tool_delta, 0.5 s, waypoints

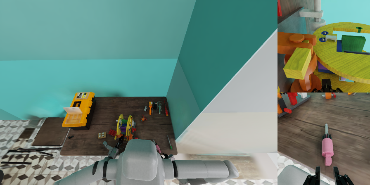R 210 1156 179, -44 51 74, 88 8 47, 26. L -162 1085 342, 39 13 91, -2 -99 15, 0. Camera 1192, -1 77 64, 100 1 0

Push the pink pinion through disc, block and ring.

R502507524510501517499 L500500500500500500500
